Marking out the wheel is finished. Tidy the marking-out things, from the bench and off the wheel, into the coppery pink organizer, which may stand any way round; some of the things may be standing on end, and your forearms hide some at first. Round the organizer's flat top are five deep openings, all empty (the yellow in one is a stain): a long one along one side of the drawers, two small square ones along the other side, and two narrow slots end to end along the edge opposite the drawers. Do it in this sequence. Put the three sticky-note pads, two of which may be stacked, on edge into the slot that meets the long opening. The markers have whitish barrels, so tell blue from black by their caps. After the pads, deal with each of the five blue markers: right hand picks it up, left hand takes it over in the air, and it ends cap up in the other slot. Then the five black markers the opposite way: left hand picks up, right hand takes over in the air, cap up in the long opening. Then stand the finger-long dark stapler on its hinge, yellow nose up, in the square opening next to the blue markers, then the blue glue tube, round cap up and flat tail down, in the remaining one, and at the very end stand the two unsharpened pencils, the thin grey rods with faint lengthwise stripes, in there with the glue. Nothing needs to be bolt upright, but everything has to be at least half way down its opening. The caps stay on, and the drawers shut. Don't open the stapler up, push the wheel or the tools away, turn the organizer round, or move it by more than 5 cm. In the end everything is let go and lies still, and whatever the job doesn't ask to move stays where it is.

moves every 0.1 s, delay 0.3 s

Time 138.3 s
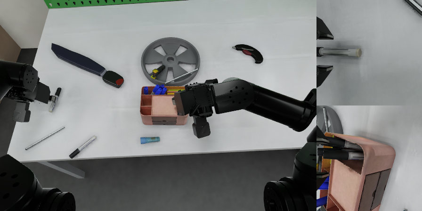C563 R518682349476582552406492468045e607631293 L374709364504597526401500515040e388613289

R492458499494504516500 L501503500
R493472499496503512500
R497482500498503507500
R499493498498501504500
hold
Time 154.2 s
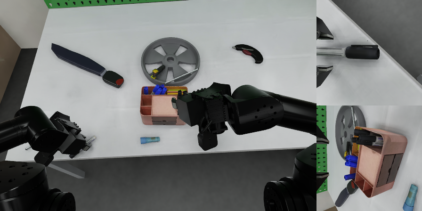C563 R516660336466570563408489462045e616625288 L421714315518597518431500572040e375608263

hold
hold
L500500500500500500460
L500500500500500500460
L500500500500500500472
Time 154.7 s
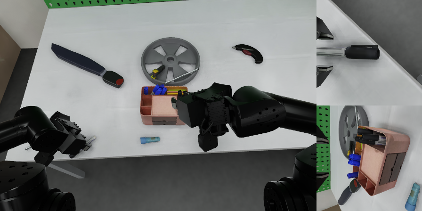C563 R516658336465569564408490461045e616624288 L421714315518597518431500572040e375608263

L500500500500500500487
L500500500500500500487
L500500500500500500487
L500491500
L500482500
L505469505498497500490
L510461509496493500490
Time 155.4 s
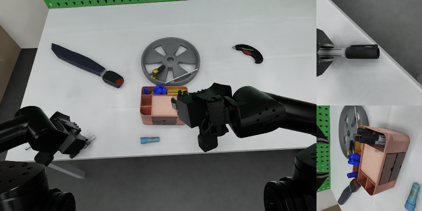C563 R515658335465569564408490461045e616624287 L421713314519597518431500572014e375608264

L523466519492487500490
L533475524487482500490
L538479529486480499490
L536480529486479499490
L536482527485479500490
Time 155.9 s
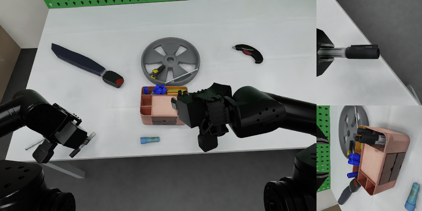C563 R515658335465569564408490461045e616624287 L428700314517598507421509560014e376607269

L536484524484479500490
L535484522484479500490
L534484521483479500490
L535484521483479500490
L535484521484479501490
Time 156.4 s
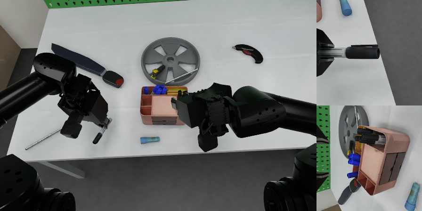C563 R515658335465569564408490461045e616624287 L449690326521596482404524517014e390616290

L536484520484479501490
L536483519484479500490
L537483519483479500490e518507512
L537483519483479500490e517507510
R496496500501499501500 L539483518484479499490
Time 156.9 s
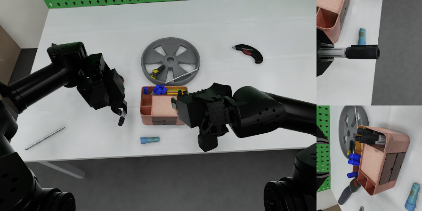C563 R515658335465569564408490461045e616624288 L466682335532588465406524475014e399617300

R492491499503498502500 L537483518484479499490
R482479497507495505500 L532484516486482499490
R474470495510493507500 L528485515488484499490
R469474502510493507500 L520489511492489500490
R467483509509494506500 L513492508496493500490
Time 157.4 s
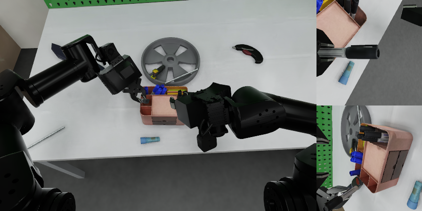C563 R513656335462566565409489459045e615625288 L484674343548575454423511437014e407619305

R474499515505496503500 L507495505499497499490
R481510517 L503497503
R489511515 L501498502
R493507510 L500498501
R496503504 L500498501
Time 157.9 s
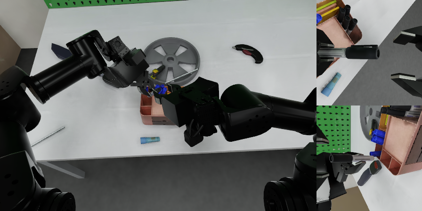C563 R500649338451553569415487449045e609629293 L492670347555569454433503426014e410619308

R499501502 L500498501
hold
hold
hold
R500500500500500500460
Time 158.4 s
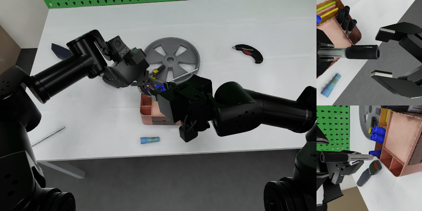C563 R497651342451553569415487449045e606630294 L492670347555569454433504426014e410619308

R500500500500500500460
R500500500500500500466
R500500500500500500482
R500500500500500500482
R500500500500500500482
L500500500500500500540
